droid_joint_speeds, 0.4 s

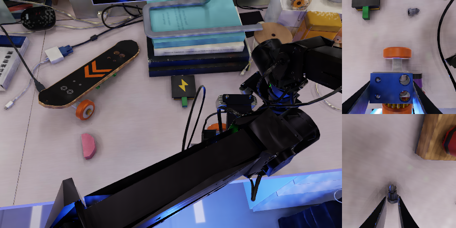R joints 9 114 80 -55 16 -21, 367 -286 20, 4 -28 -96, 51 -82 26, 15. L joints -65 137 125 -65 -31 -56, 292 -122 75, 51 5 -86, -6 -99 -9, 54. Camera 77 17 605, 49 -5 -87, -11 -99 0

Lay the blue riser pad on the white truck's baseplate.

[0.00, 0.00, 0.00, 0.00, 0.00, 0.00, 1.00, 0.00, -0.01, -0.05, 0.05, 0.00, 0.01, 0.86]
